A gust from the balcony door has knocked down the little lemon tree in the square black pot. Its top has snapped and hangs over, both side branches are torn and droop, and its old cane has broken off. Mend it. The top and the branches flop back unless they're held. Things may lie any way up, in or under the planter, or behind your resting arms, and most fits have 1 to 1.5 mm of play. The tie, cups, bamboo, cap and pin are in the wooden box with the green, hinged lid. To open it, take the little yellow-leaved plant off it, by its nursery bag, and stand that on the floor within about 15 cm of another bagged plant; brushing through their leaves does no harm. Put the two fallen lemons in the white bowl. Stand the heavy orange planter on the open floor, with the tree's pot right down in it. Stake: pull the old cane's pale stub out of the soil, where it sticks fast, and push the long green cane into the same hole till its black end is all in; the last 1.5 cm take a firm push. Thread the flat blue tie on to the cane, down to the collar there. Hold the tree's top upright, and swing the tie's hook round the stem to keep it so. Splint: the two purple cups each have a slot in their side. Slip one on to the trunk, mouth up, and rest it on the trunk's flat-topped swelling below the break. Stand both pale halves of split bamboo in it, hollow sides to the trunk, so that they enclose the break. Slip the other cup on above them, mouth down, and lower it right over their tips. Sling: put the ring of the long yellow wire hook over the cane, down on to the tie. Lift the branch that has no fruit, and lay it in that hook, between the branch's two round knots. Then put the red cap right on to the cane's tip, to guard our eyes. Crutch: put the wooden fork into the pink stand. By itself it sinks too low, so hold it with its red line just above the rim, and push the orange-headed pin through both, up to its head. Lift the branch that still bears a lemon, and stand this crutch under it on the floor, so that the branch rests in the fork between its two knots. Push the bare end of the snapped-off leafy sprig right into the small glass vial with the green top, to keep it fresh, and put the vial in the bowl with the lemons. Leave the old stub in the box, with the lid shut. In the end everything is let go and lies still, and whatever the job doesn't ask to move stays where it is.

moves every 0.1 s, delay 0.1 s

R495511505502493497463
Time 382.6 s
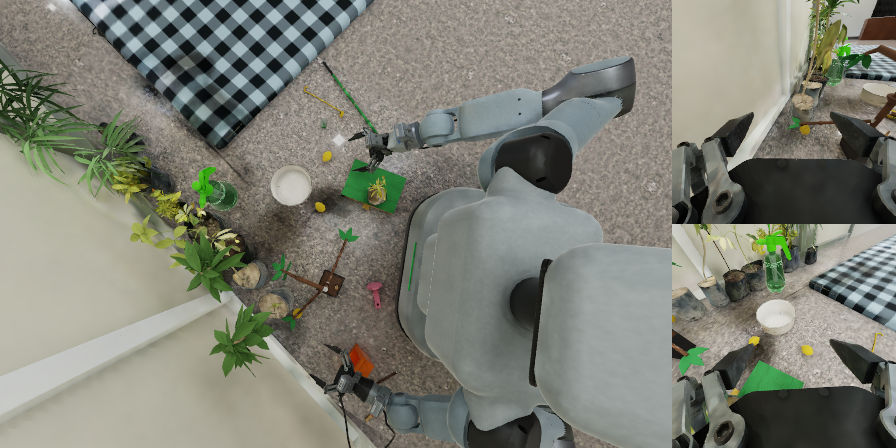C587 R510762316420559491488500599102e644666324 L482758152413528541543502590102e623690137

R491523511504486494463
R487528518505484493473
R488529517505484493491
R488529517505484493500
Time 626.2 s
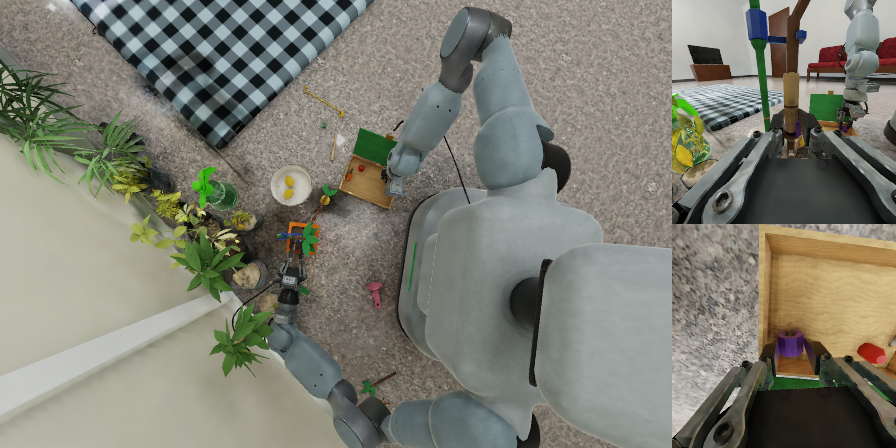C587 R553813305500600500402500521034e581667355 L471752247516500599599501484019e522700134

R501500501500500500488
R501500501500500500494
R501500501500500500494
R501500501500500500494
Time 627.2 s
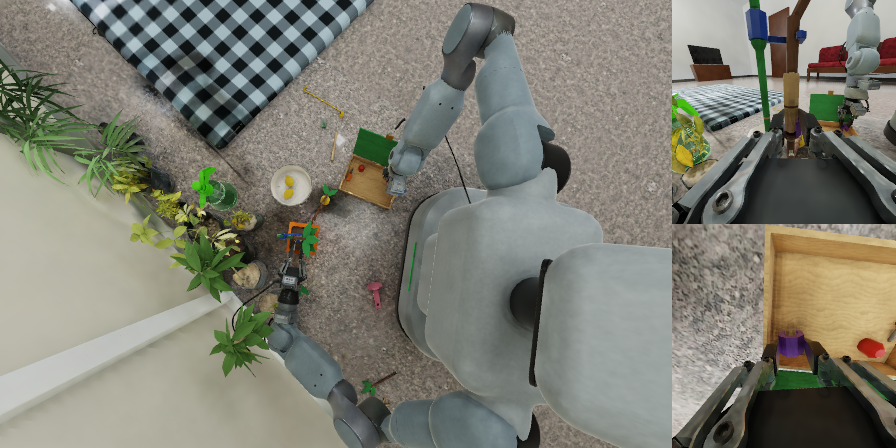C587 R554809306501600501402501522033e582664357 L471752247516500599599501484019e522700134

R486469490494500503500
R478473485490501504500
R471474482486502506500
R466473481484503507500
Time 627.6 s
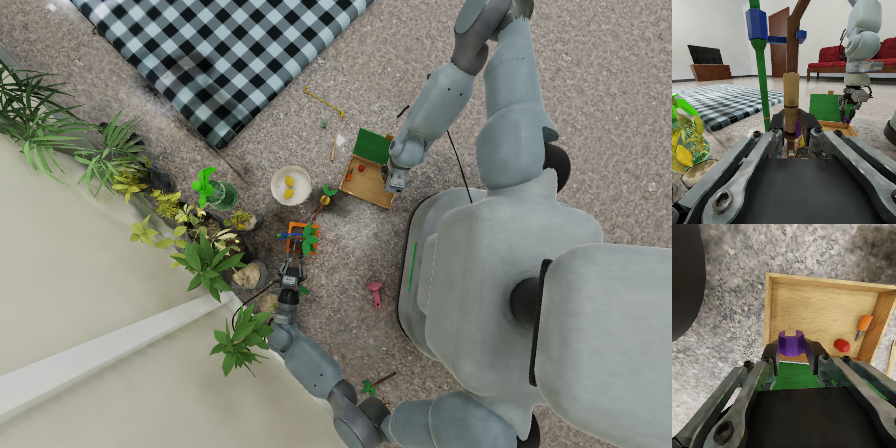C587 R549797301496599489403499523033e585654360 L471752247516500599599501484019e522700134

R465472481484503507500
R463472480483502507500
R464472480483502507500
R463473483484503507500
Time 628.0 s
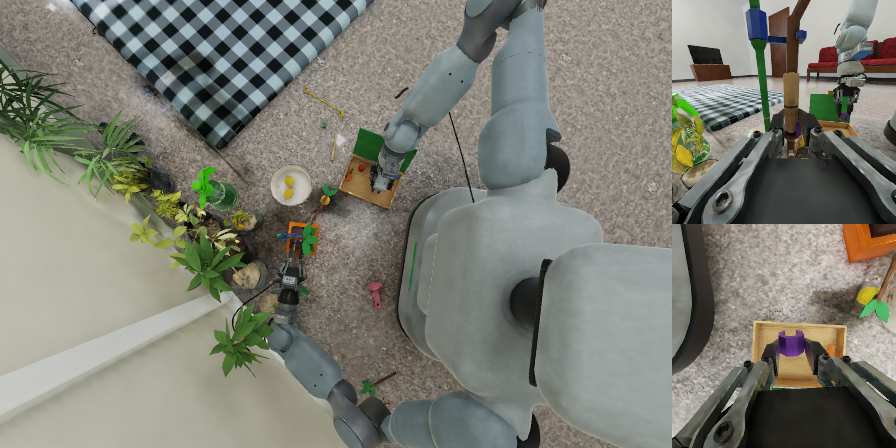C587 R535785291486592464404496527033e587647361 L471752247516500599599501484019e522700134

R464473482483503507500
R464473482483503507500
R464473483484503507500
R464473482483503507500
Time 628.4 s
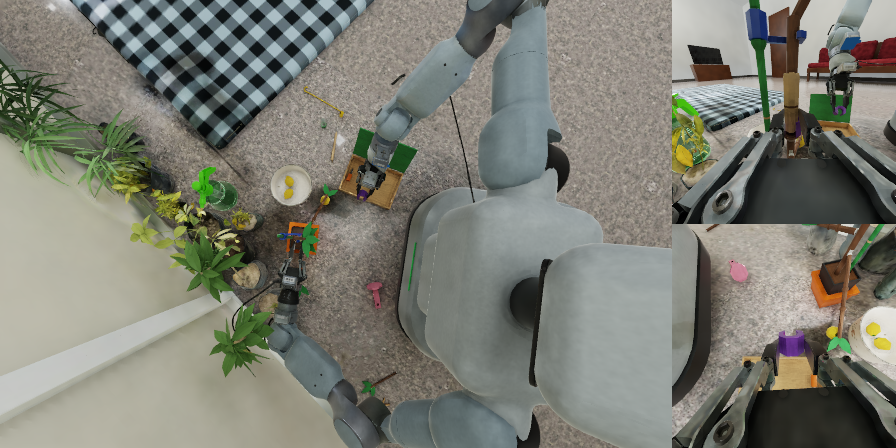C587 R521774282476578443406495533033e587646361 L471752247516500599599501484019e522700134

R464473480483502507500
R464475482483502507500
R464473481483503508500e497521496
R465474482483503507500e497524495
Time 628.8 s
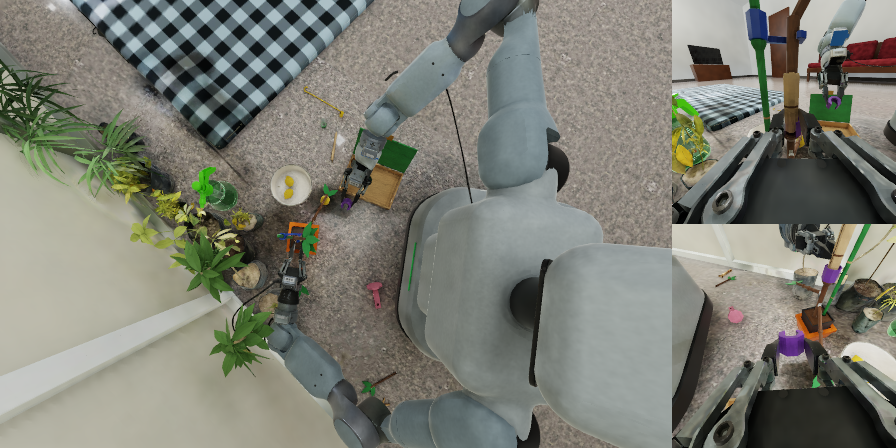C587 R507762273466558426408494538033e585651360 L471752247516500599599501484019e522700134

R466474480482503507500
R465475481483503507500
R466474481483503506500
R465473480483502507500
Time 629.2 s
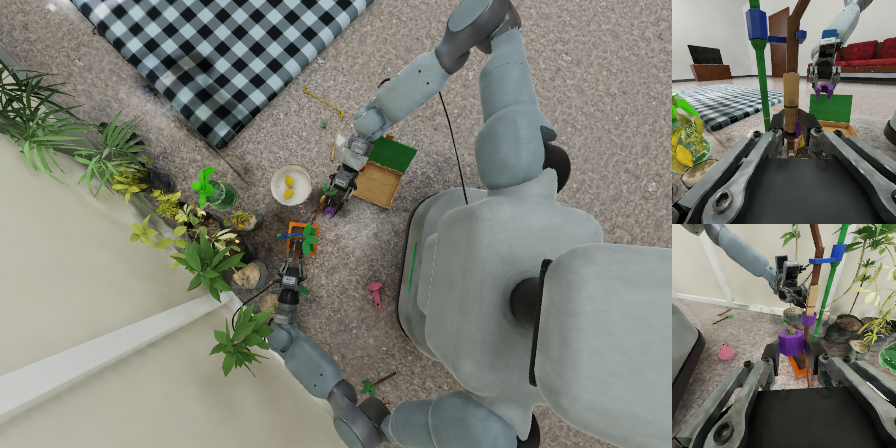C587 R493750265458533415410496543033e582662357 L471752247516500599599501484019e522700134

R465473480483502508500
R464473481483503507500e492538482
R465474481483503507500e494541478
R478485490490502504500
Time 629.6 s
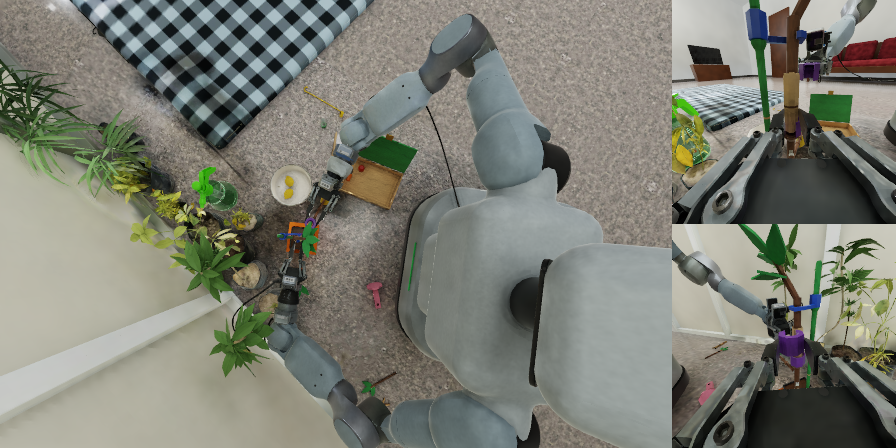C587 R479738256453506412411499547033e577674352 L471752247516500599599501484019e522700134

R493497499
R499500503
hold
hold
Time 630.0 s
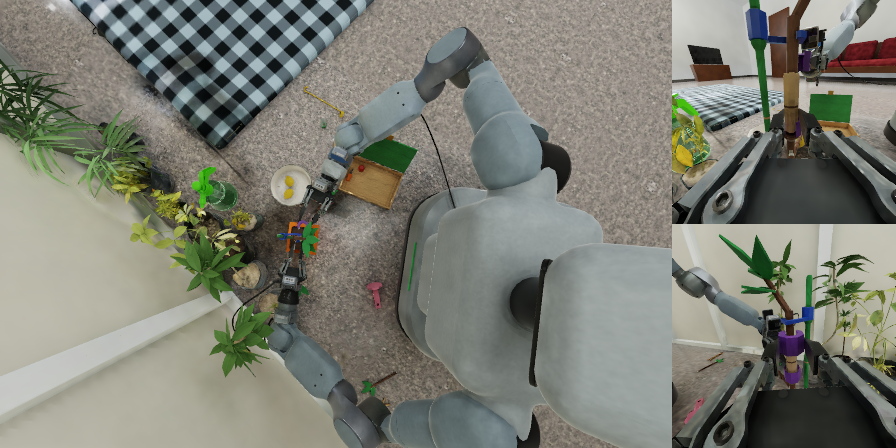C587 R475736254452500412412500548033e576680349 L471752247516500599599501484019e522700134

hold
R495499492
R490499485499499500500
R492497487
R494499490e503512492
R494501490e505514491
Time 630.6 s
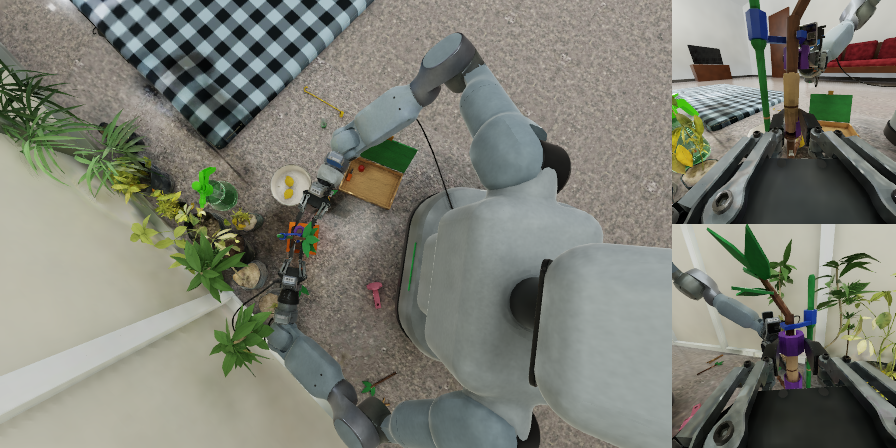C587 R473736250453500412412500547033e574682347 L471752247516500599599501484019e522700134

R495499491
R497499494
R498500495
R498500496e505508494
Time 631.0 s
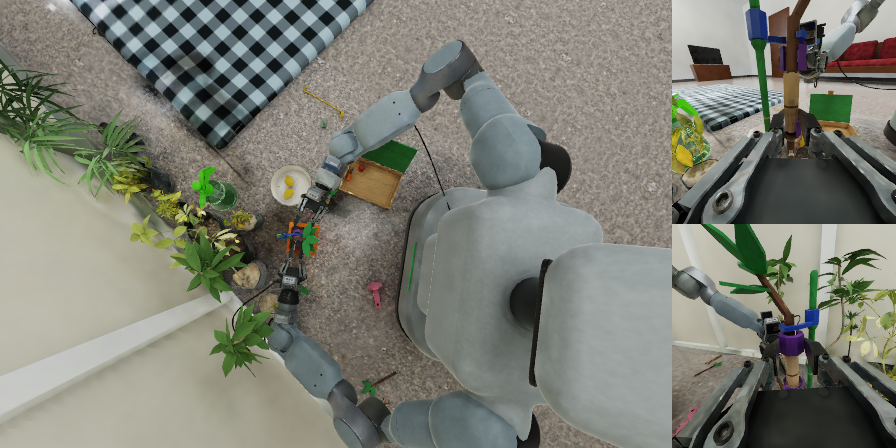C587 R471736247453500412412500547033e575686345 L471752247516500599599501484019e522700134

R499500498e507509494
R499501499
R500503500
R500504499
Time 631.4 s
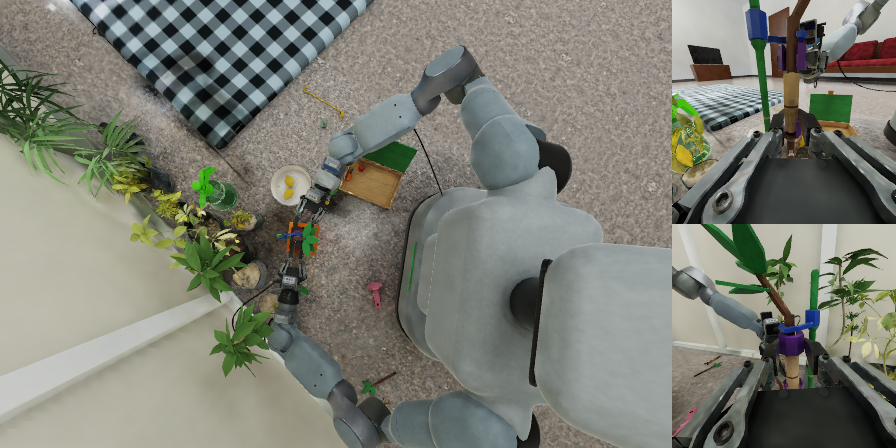C587 R471736247453500412412500547033e577688343 L471752247516500599599501484019e522700134

R500503499
R500502499e506508494
Re507509493
R499501499
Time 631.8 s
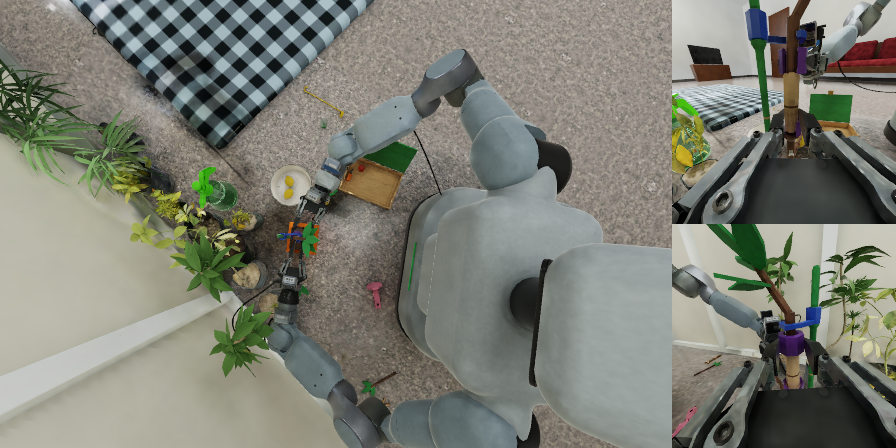C587 R471737246453500412412500547033e577689342 L471752247516500599599501484019e522700134

R499501499
R499501498
R499501498
R499501499e505507494
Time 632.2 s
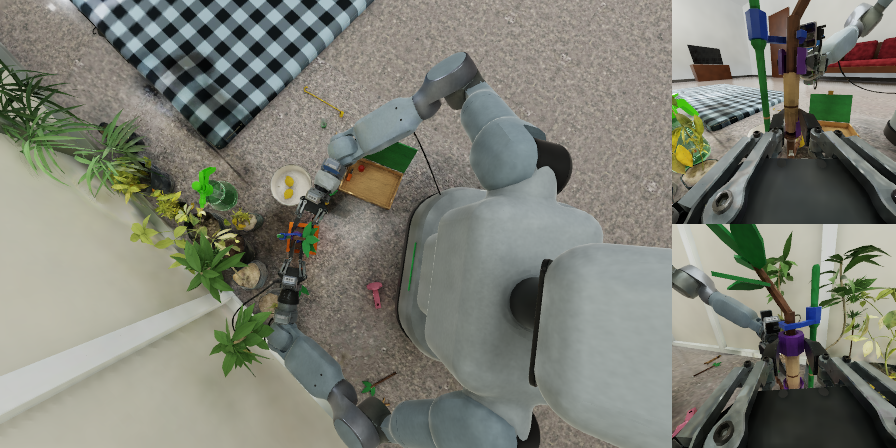C587 R471737246453499412412500547033e578691341 L471752247516500599599501484019e522700134

Re506507493
R499504500
R500507500
R500507500
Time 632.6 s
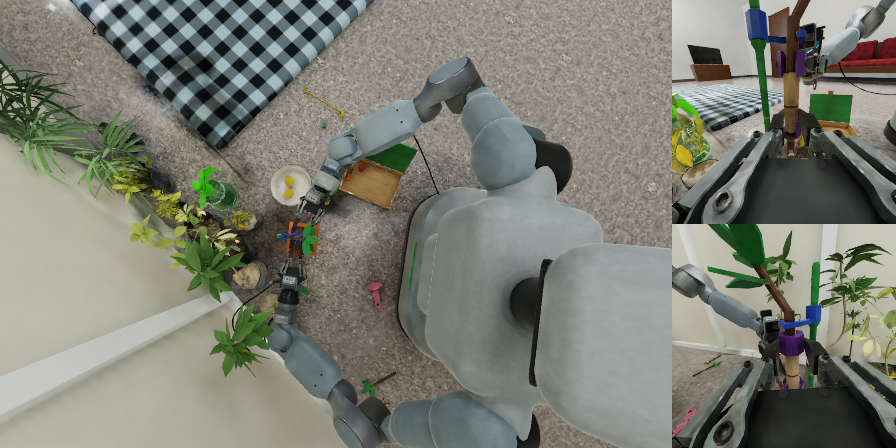C587 R470738246453499412412500547033e579693339 L471752247516500599599501484019e522700134

R500504500
R500503499e503504496
R500502500e503503497
hold
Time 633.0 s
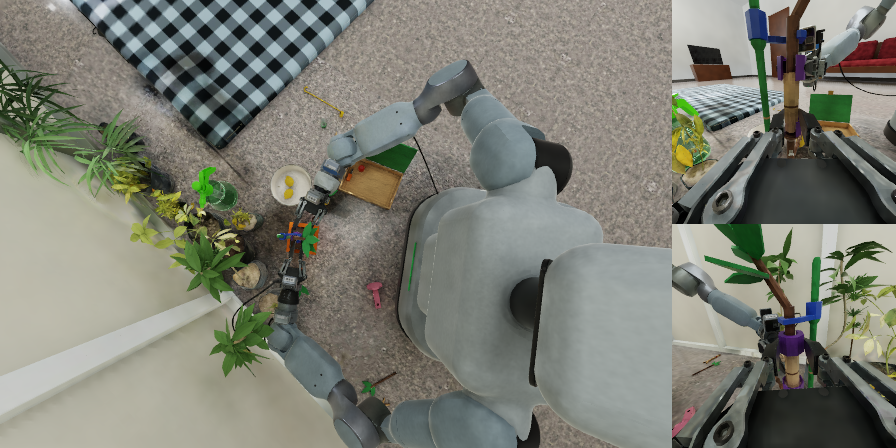C587 R470738246453499412412500547033e580694338 L471752247516500599599501484019e522700134

hold
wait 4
R501504500
R500507499
R500508500
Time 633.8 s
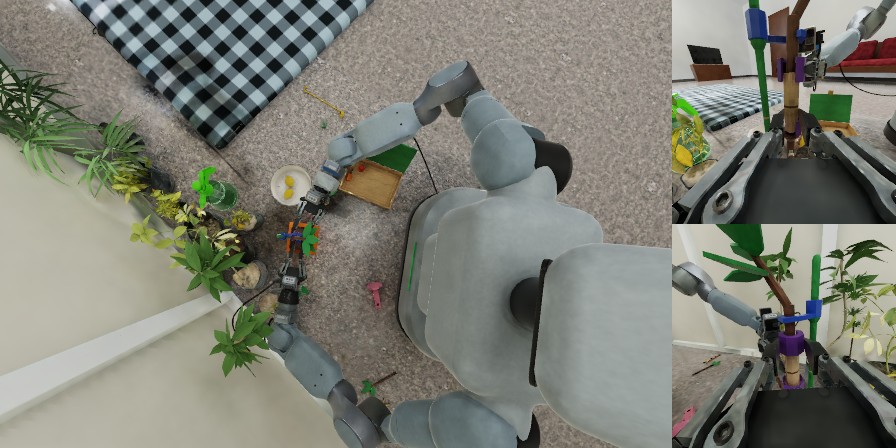C587 R470739246453500412412500547033e580694337 L471752247516500599599501484019e522700134

R500507500
R500505499e504508492
R500503499e504506493
R500499500
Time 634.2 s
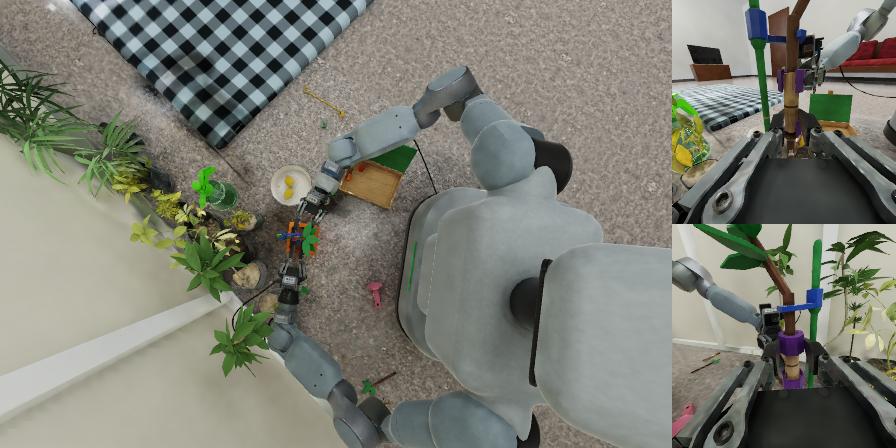C587 R470742246453500412412500547033e580696335 L471752247516500599599501484019e522700134

hold
hold
R501499500500500500514 L500500500500500499514
R501499500500500500509 L500500500500500499509
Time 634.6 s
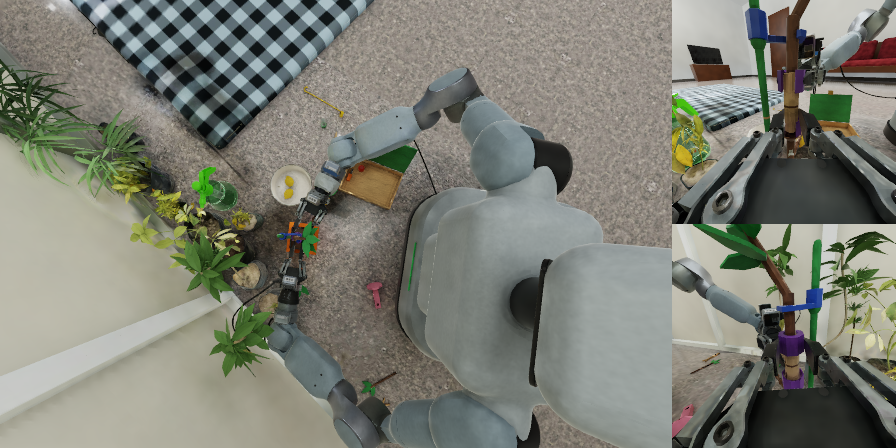C587 R470742246453500412412500547034e580697335 L471752247516500599599500484021e522700134

R500499500500500500506 L500501500500500500505
hold
hold
R499498499
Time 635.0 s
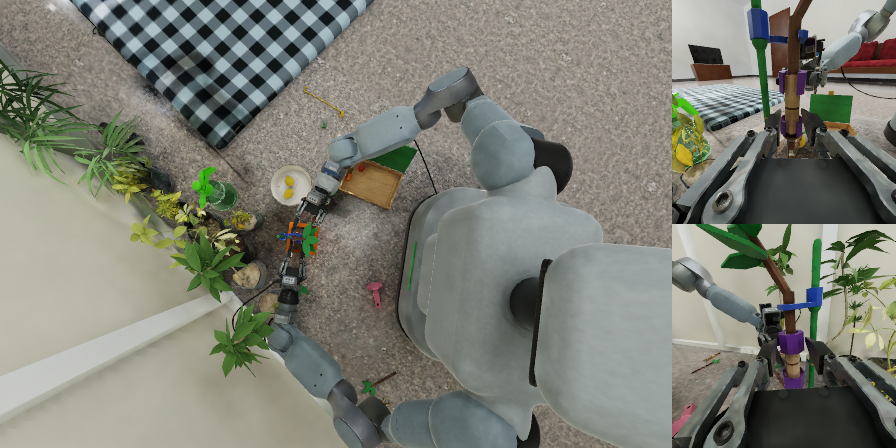C587 R471742246453500412412500547042e581696335 L471752247516500599599500484028e522700134

R499498499
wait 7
R507501513 L498500488
R514502526 L497500476
R513503526 L494501476
R508505520501503498500e516497502 L498503483
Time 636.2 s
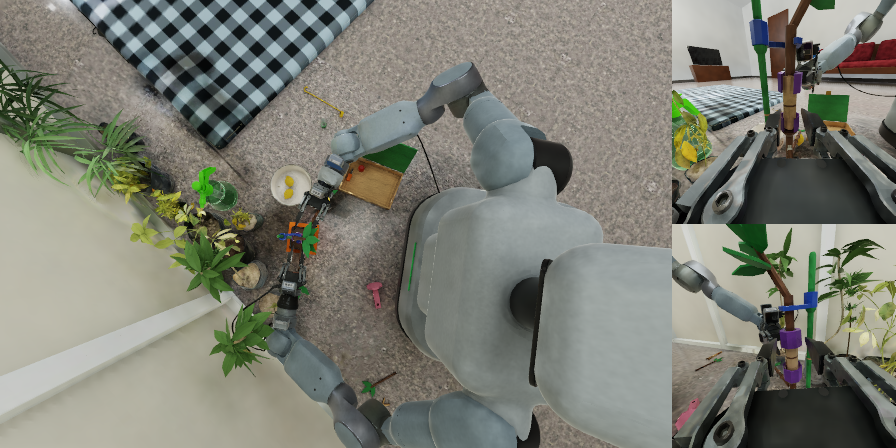C587 R474742252453500412412500547042e583694337 L470751241517500599599500483028e522699132

R505504518502504497500e518497501 L502503488
R503508523504508493512 L511510484497498500523
R500510528506511490512 L517515481495497500523
R502509523506509490509 L526517480495497499516
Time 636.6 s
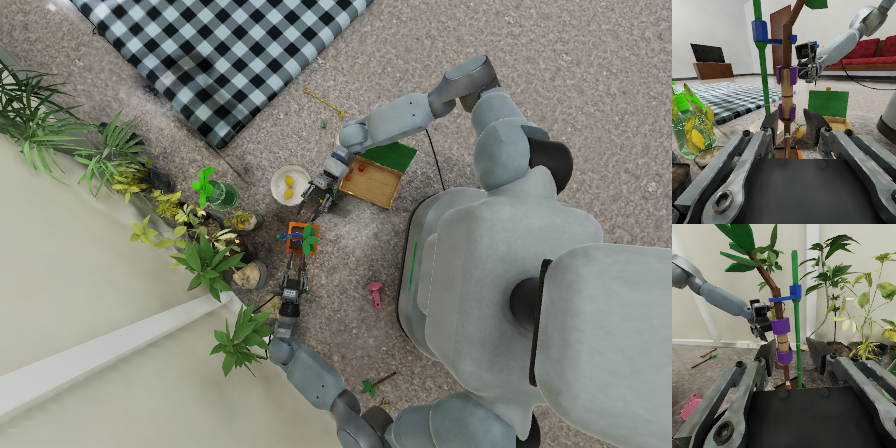C587 R474745261445508417417504555048e590691340 L472754235514503599599500486041e525698128

R502507518505508492500 L528517482495497499500
R501506517505508493500 L530518481495498499500e527498479
R502504511503505495500 L521512487497499499500e522502489
R501503511503505495500 L517511488498497499500
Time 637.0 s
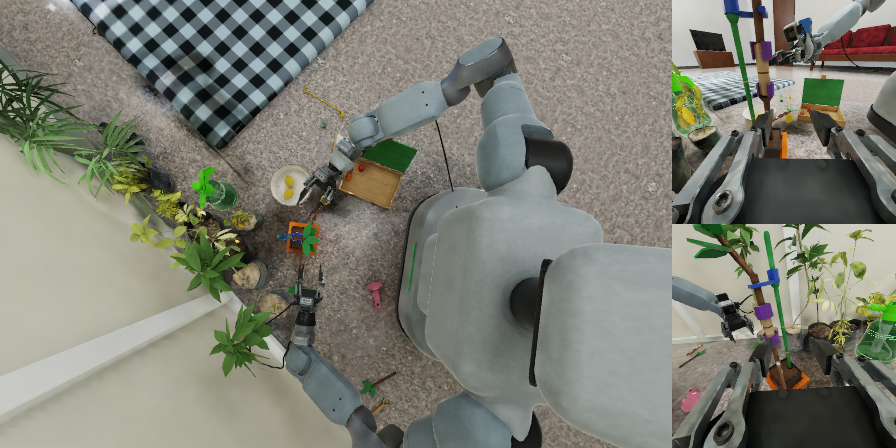C587 R474749269437521425425509565053e595683345 L482762228511510599599499489051e534696118

R500507516504507493500 L519514483496496500500
R501507518505508493500e510488506 L527519479495497500500
R501504511503505495500e508493503 L520511487497498499500
R501504511503505495500 L520511488497498499500
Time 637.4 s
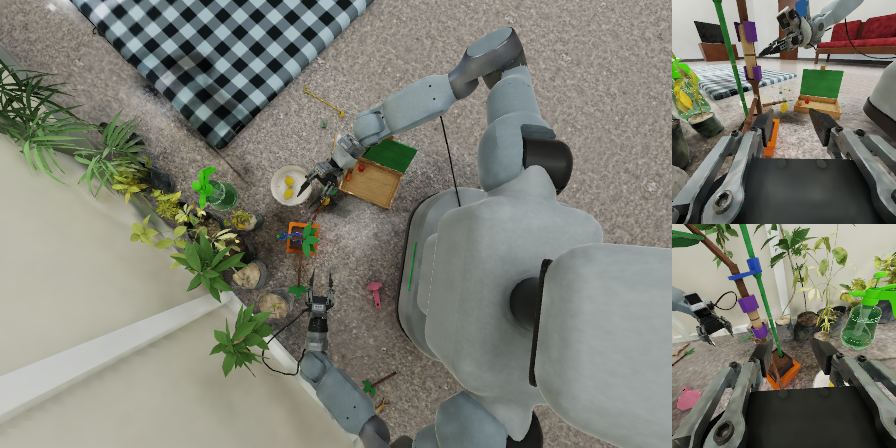C587 R474752276433531433432511573053e598678348 L490767221506515599600499494051e542695113

R499507517504508493500 L523515483495497500500e523496488
R501507518504508492500 L528520479494497499500e527495487
R502504511503505495500 L518511487497497499500
R501504512503505496500 L517510487497497500500
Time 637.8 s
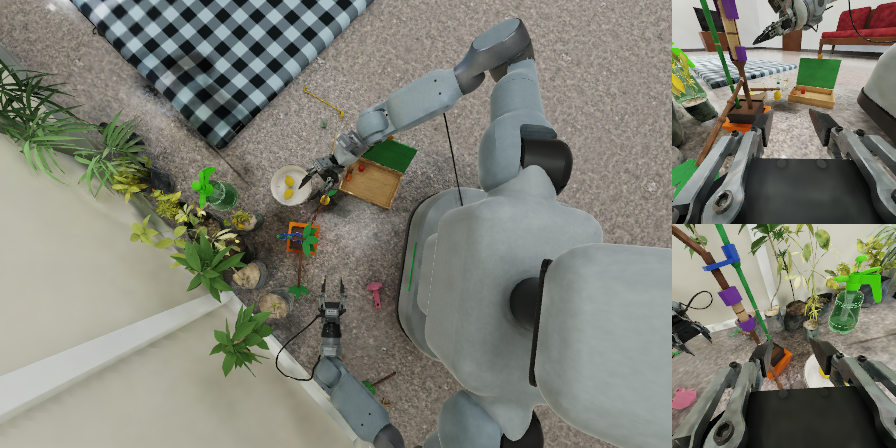C587 R474755282430542442441512580053e600674350 L499774215503521598600498498051e549693108

R501507517504507493500 L520514483496497500500
R502508520505508492500 L527519479495497499500
R501504512503505496500 L519513486497498499500
R502506511502505495500 L520512486497498499500e518497495
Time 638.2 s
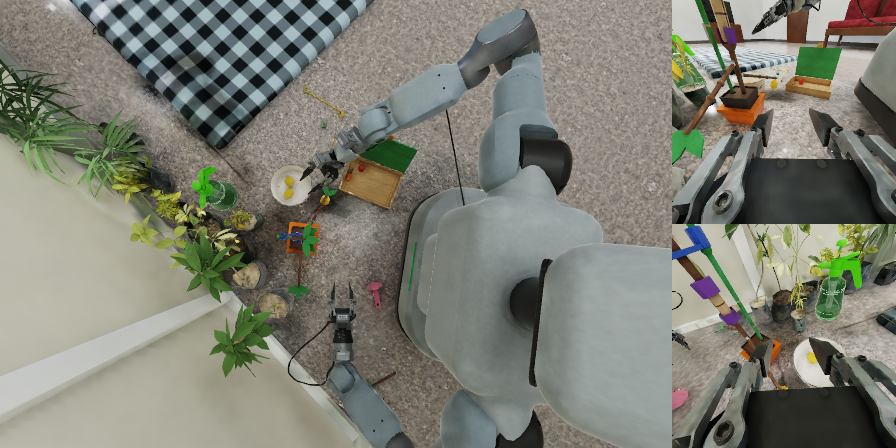C587 R474757289429551451450512586053e600670351 L506780209499526596600498502051e555690105

R503509518504508493500 L521515483495497500500e522495494
R503508521505508493500 L526518480495496499500
R503505512503505495500 L518511486497497499500
R503506514503505495500 L518512486496498499500
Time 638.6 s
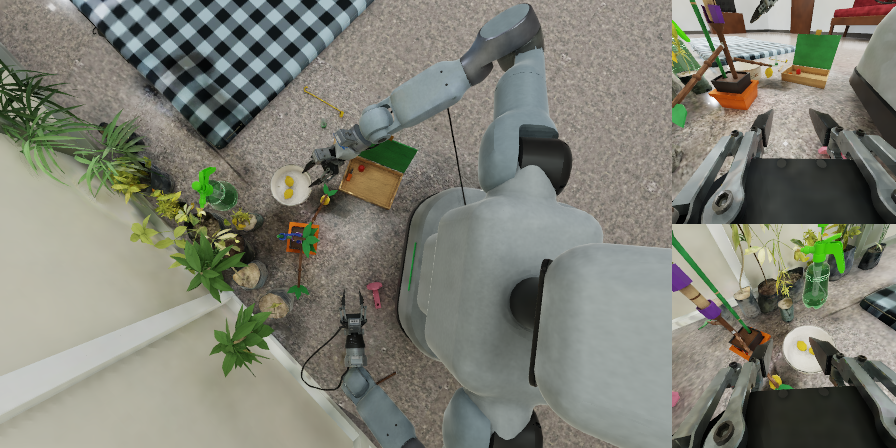C587 R475761296430560462460511591053e601668352 L515786203495532595600498506051e562688102

R504510519504507493500 L520515483495497500500
R505511522505508492500 L526518479495497500500
R503506514503505495500 L520512486497498499500
R504506515503505496500 L518513485496497499500e516497499
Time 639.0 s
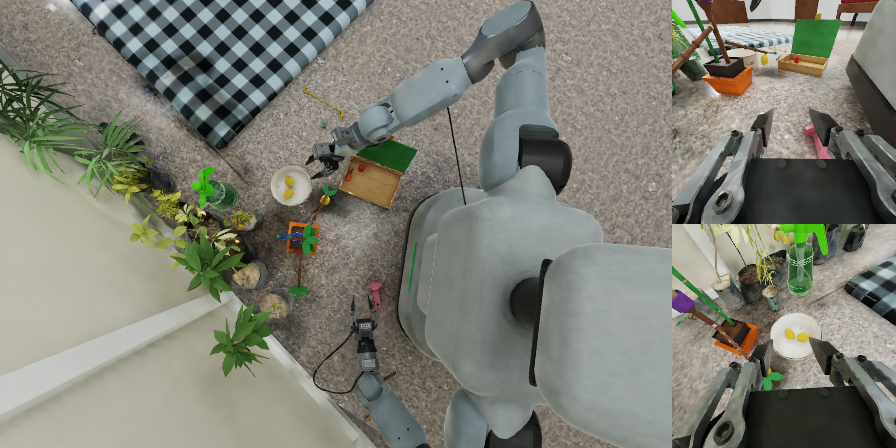C587 R477765304433568472469508595053e601667353 L523792197492537592600498509051e567686101

R507511521504508493500 L520516481495497500500e518496498
R508513523504509492500 L527519480495496499500
R504507515503505495500 L518513486497497500500
R506508516503505495500 L518513486497497499500
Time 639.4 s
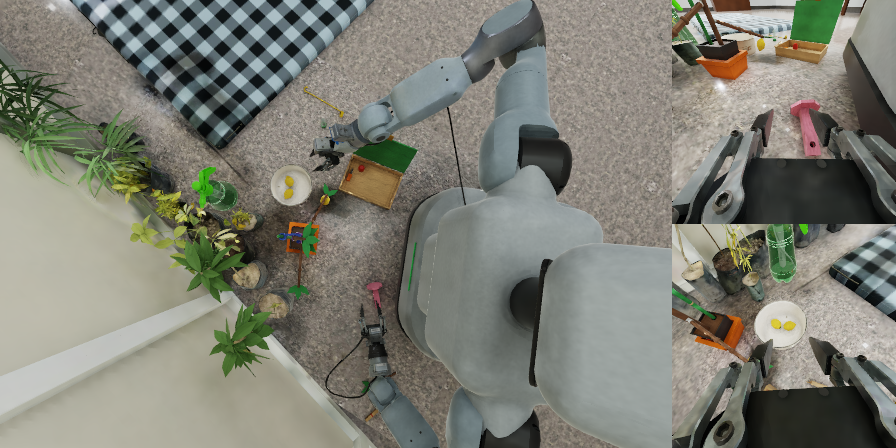C587 R479769312437576483480505598053e601666353 L532798190488543589599499513051e573684100

R509512523504508494500e503505497 L520516483496497500500
R510514526505508493500e503505497 L527519480495497499500
R508511517503506495500 L519513486496497499500
R508511520503506495500 L507505494
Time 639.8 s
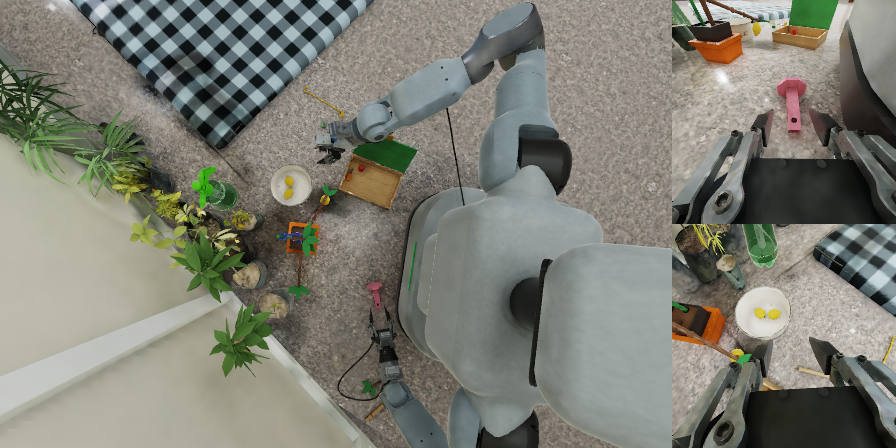C587 R483774320443582494489500599053e601668352 L540804183485548586598499517051e577684100

R512515526504508493500
R513517531505509492500
R508510518503506496500e494497503
R508510518503506496500e492496504
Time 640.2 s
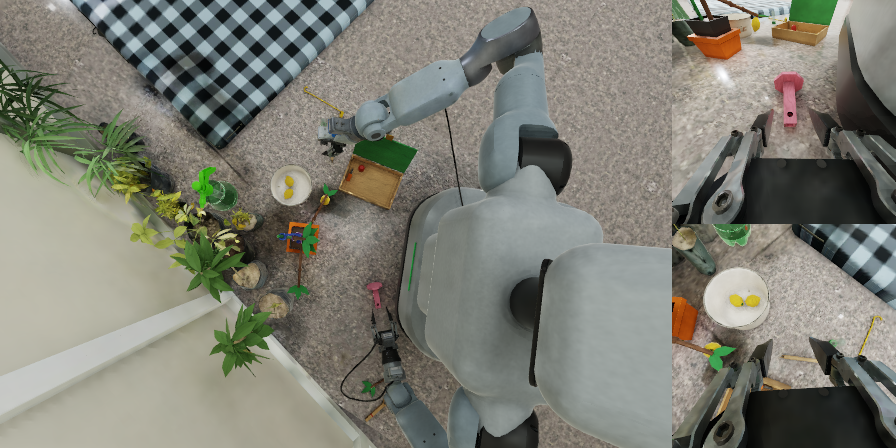C587 R488779330450587504499495600053e601670352 L541805182484549586598499518051e578683100

R513515525504507493500 Le506502502
R515518529505508492500 Le507502503
R509512519503505495500
R510513517502506495500e490500502
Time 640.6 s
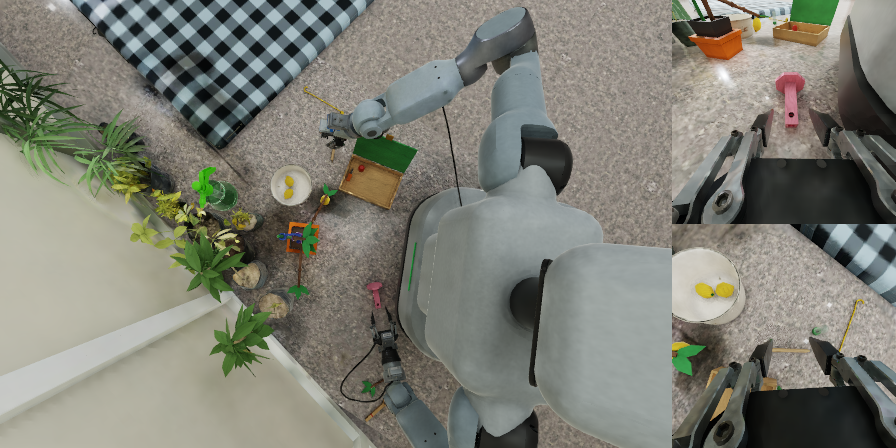C587 R492784340459590514508488599053e598670352 L540805182484549586598500519051e579684100

R513516525504508493500e487501502 L502500500
R515518531506508491500 L502500500
R509512518503505495500
R509512517503506495500
